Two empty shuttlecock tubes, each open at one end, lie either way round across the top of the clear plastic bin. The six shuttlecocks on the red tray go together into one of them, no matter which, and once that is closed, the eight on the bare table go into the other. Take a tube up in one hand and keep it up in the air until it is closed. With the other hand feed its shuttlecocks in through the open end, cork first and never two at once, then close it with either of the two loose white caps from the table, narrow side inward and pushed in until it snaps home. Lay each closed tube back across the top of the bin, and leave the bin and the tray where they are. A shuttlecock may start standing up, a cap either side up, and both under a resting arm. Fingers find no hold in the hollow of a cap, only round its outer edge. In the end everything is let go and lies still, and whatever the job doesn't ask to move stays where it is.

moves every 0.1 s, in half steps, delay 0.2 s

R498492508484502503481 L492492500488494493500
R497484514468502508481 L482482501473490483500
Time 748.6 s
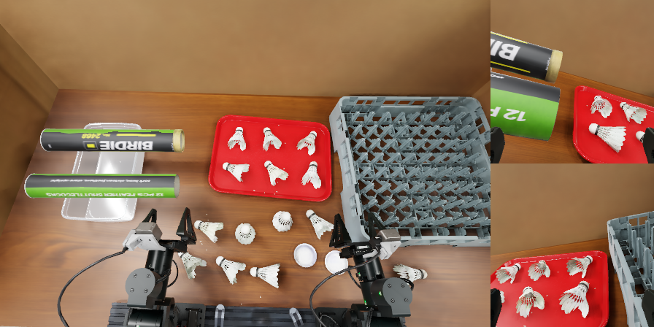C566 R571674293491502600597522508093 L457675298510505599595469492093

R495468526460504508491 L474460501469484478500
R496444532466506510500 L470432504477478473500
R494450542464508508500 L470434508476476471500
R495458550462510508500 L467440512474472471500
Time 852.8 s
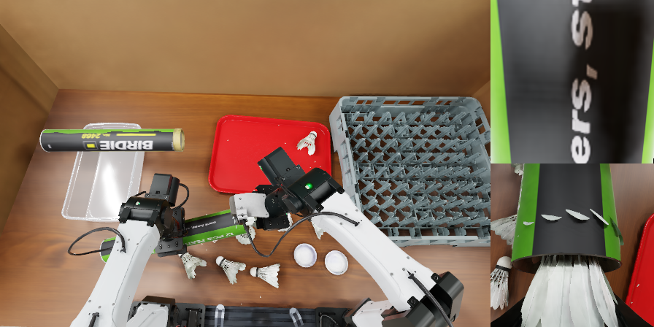C566 R509677291455589497485496599041 L459697284505600501485500599067

R490522495490500497500
R492518496492500496500
R496510498
hold
R498496498
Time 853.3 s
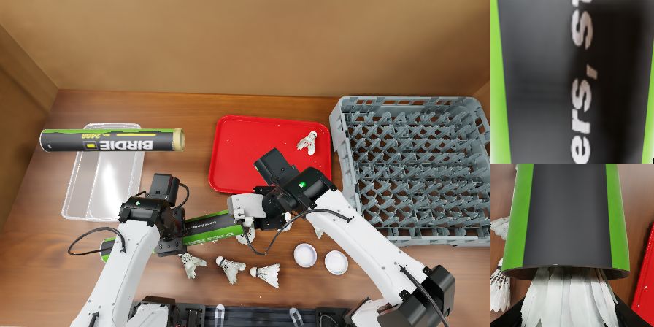C566 R508680290456590494485499599041 L459697284505600501485500599067

R498496498
R498496498
R498496500
R498496500
R498496502
R498496502
R498496502
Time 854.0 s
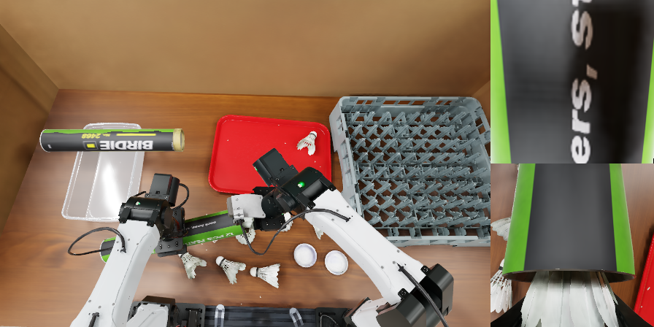C566 R508680290456590493485500599041 L459697284505600501485500599067

R498496502
hold
R500498502500500500540
R500500500500500500540
R500500500500500500523
hold
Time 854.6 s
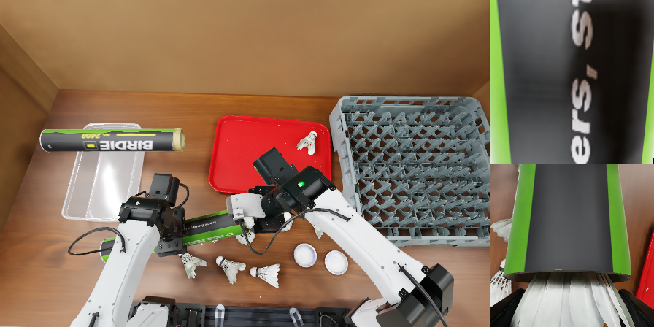C566 R508679290456590493485500599080 L459697284505600501485500599067

R514474501
R526450503
R541434512
R553432521506500506500
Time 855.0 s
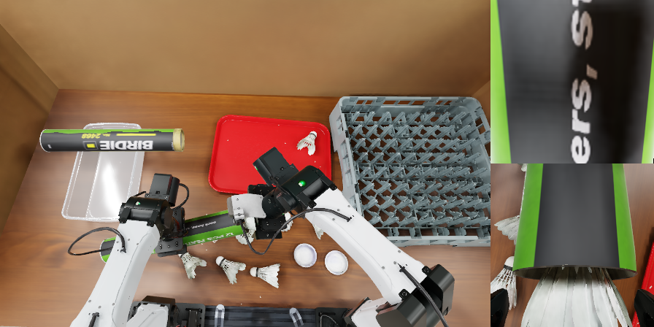C566 R509676288458590491485503599083 L459697284505600501485500599067

R543454518508500506500
R523472513510496505500
R510480503508496504500
R510480501506498504500
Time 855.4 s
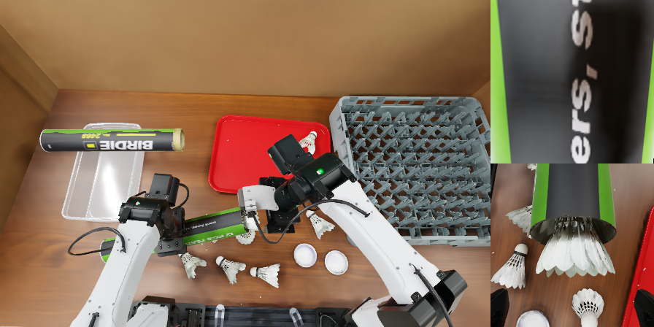C566 R515670291457590491486503599083 L459697284505600501485500599067

R508482504506500504500
R508484502506500504500
R508486502506500504500
R508488500
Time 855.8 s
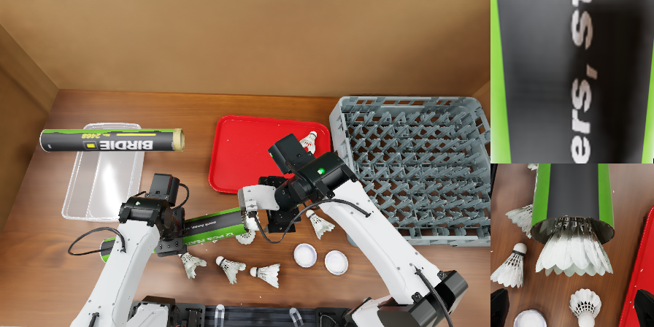C566 R515669291457590491485502599083 L459697284505600501485500599067

R506494500
R502502500
R500506498
R500506498
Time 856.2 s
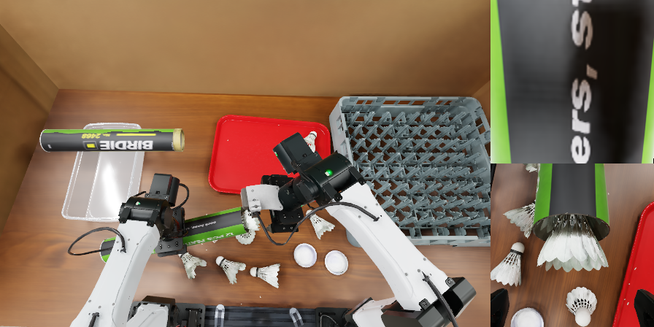C566 R516667291455589494485499599083 L459697284505600501485500599067

R500504498
R500504498
R500504498
R502504498
R500504498
R500504498
R502504498
R502520498498500498460
R504532500498500498460
R502540500500500500460
R500538500500500500465
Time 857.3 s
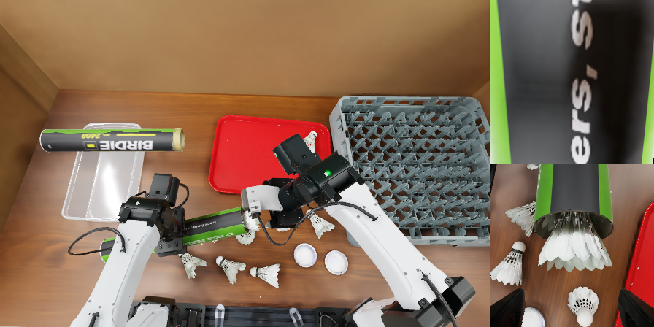C566 R516669291456590493485500599053 L459697284505600501485500599067

R480532497500500500477
R458526496502500502494
R435526489
R423532482
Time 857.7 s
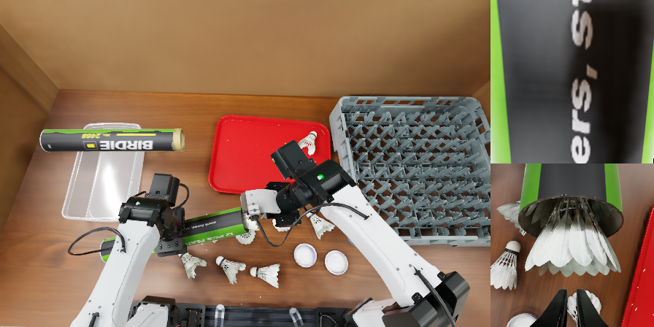C566 R515676291456589493485500599009 L459697284505600501485500599067

R443532487494504494500
R472532495491506490500
R488522505496506492500
R514488509498504498500
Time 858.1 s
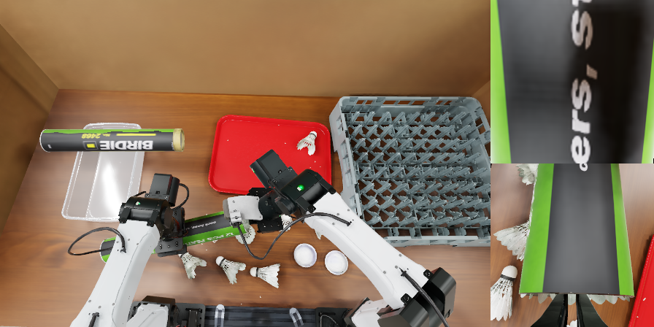C566 R505678289454588493483499599008 L459697284505600501485500599067

R539462512498502502500
R557442519500500508500
R564420531509498518500
R537430524513496517500
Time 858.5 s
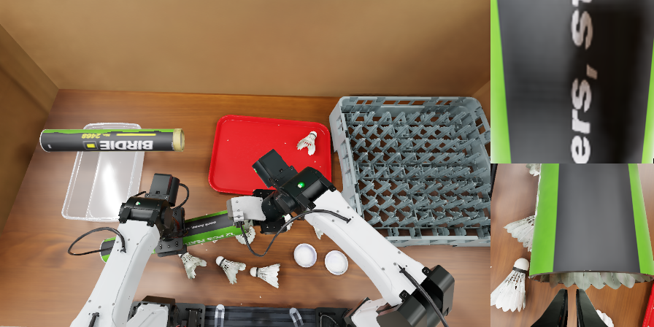C566 R512677288457589488487507599008 L459697284505600501485500599067

R509452516513492515500
R492472508509492510500
R492482506506494506500
R494482508506496504500
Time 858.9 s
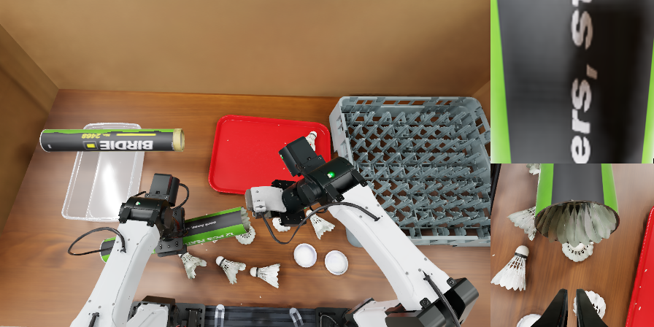C566 R517671290452587491487503599008 L459697284505600501485500599067

R494482508504498504500
R494486508
R496494504
hold
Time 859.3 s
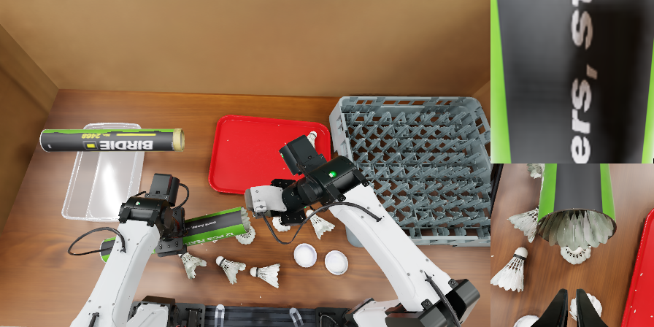C566 R516669291450586492485501599008 L459697284505600501485500599067

hold
hold
hold
R500504502
R500504502
R500504502
R500504502
R500504500
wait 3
R505508522498514494540
R510512544495530488540
R515516561493542484540
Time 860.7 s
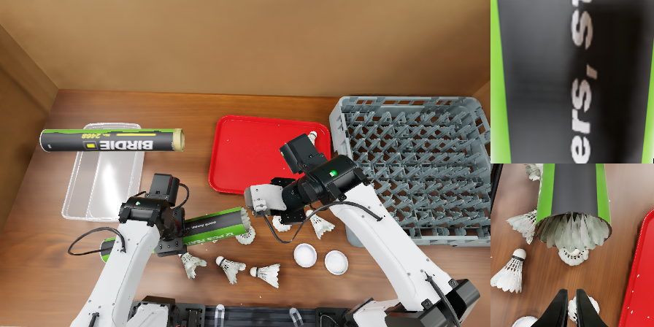C566 R516668291450586492485501599019 L459697284505600501485500599067

R519518567493550482527
R522518571493554482515
R524516571495556482500
R526518573495556482500
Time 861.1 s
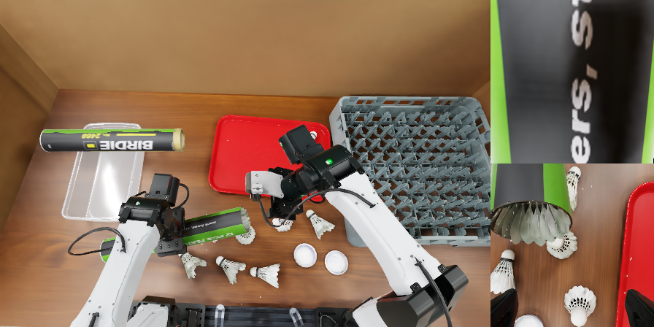C566 R517671299454589496503505600073 L459697284505600501485500599067

R528518571495558484500
R530518571497558484500
R532518570497558484500
R532516570499558486500
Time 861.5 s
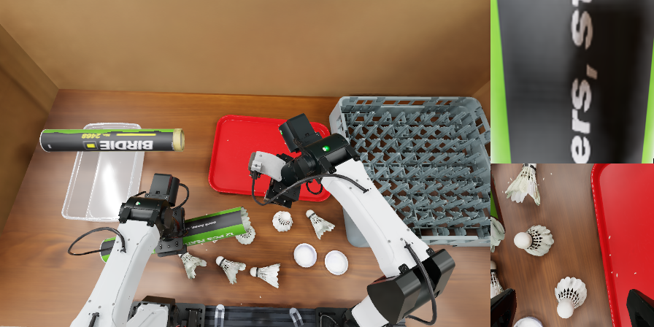C566 R521674310462592505532508594074 L459697284505600501485500599067

R534518570499558486500
R536518568499558486500
R536516570501560488500
R538516568501560488500
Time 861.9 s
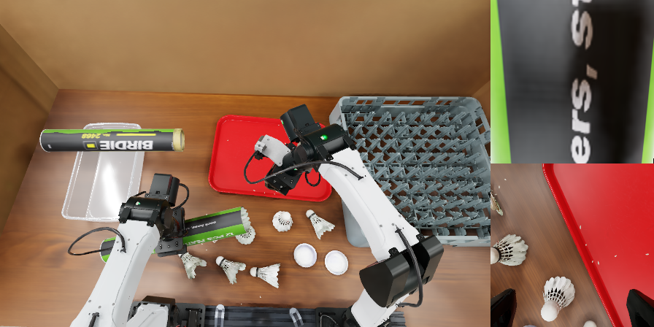C566 R524676319469594511554508584074 L459697284505600501485500599067

R542516568503560488500
R541518566503560488500
R543518566503560490500
R545518564505560490500
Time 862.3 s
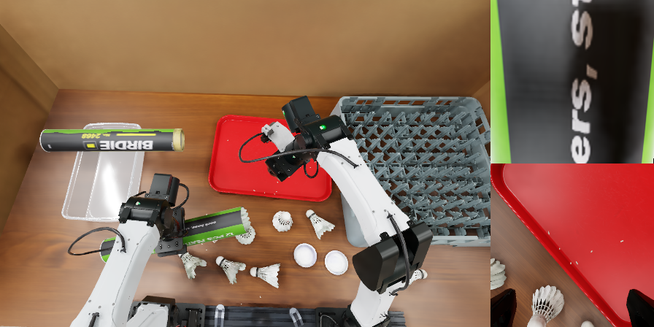C566 R529680330479596518577505564074 L459697284505600501485500599067

R547516564507560490500
R547516562507560490500
R547516562510560491500
R549516562510560491500
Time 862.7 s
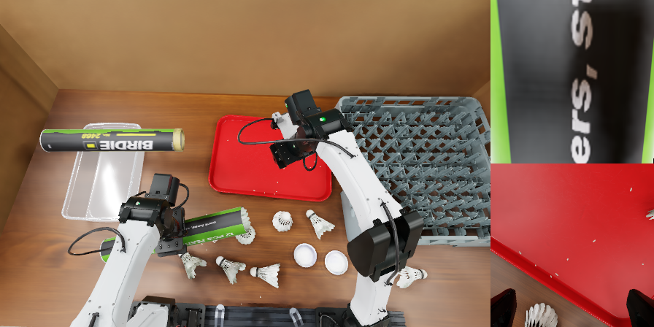C566 R533683338486597522590503544074 L459697284505600501485500599067

R553516559510560491500
R553516559512560491500
R555516555512562491500
R555514555514562491500
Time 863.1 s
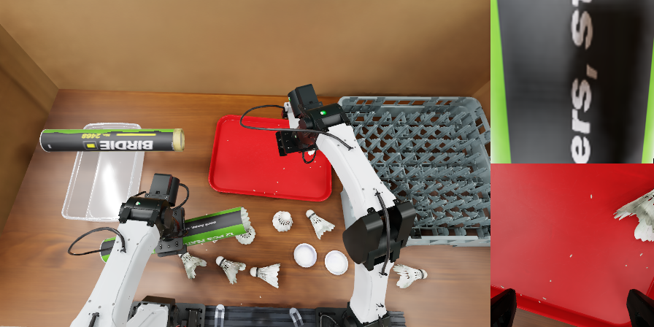C566 R539686346495596527598500518074 L459697284505600501485500599067

R557514553516560491500
R559514553516560493500
R561514551516560493500
R561514549518560493500
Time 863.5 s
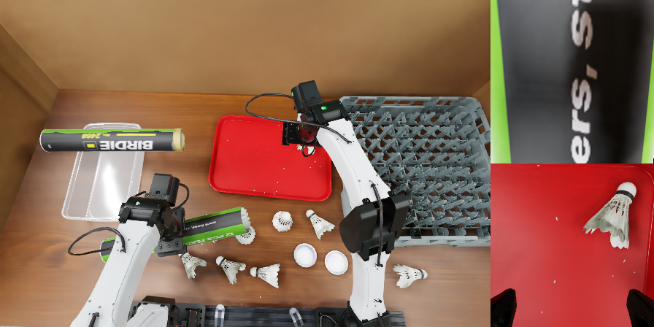C566 R546689354505595531600498490074 L459697284505600501485500599067

R561514547518560493500
R544508534514544493500
R533516522512532493500
R523522515510522491500
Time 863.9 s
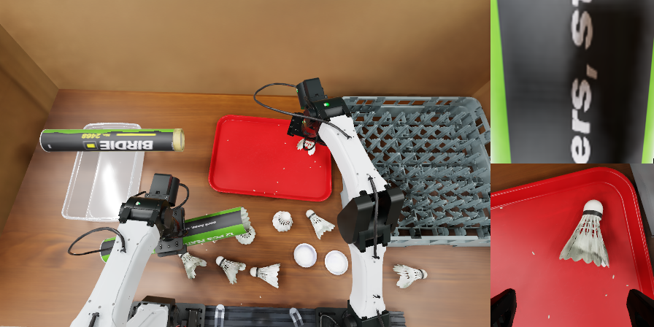C566 R553693362515593533592499462074 L459697284505600501485500599067

R520532507506516492500
R522540497500514492500
R522536495500512492500
R522530497502512492500
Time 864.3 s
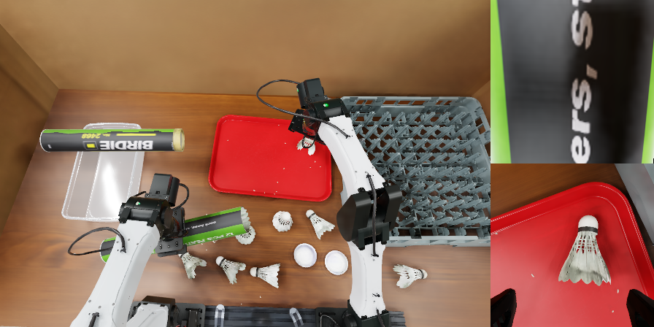C566 R554696364517592536590501456074 L459697284505600501485500599067

R520528495499510490500
R520524495500510492500
R520524499502510492500
R520524497500510492500
